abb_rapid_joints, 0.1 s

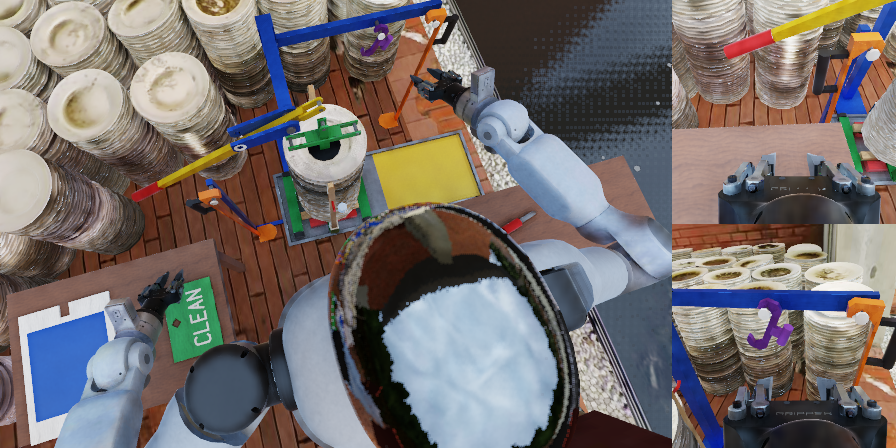R joints -64 31 22 111 67 -28 13, 565 -322 631, 84 19 -50, 18 -98 -7, 49. L joints 151 -39 -77 -124 -64 13 4, 257 426 528, 63 -13 -76, -11 -99 8, 35. Camera 50 58 1474, 22 -6 -97, -28 -96 0
T_ROB_R: MoveAbsJ [-63.6,31.0,22.2,111.0,67.2,-28.0,13.3], vmax, fine, tool0;
T_ROB_R: g_MoveTo 49.3;
T_ROB_L: MoveAbsJ [150.6,-38.7,-77.3,-123.8,-64.5,13.3,4.1], vmax, fine, tool0;
T_ROB_L: g_MoveTo 35.4;

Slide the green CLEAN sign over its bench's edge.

T_ROB_R: MoveAbsJ [-64.1,31.0,20.3,115.8,69.1,-28.3,18.3], vmax, fine, tool0;
T_ROB_R: g_MoveTo 49.7;
T_ROB_L: MoveAbsJ [152.6,-40.1,-81.3,-125.4,-65.8,18.7,3.7], vmax, fine, tool0;
T_ROB_L: g_MoveTo 34.0;
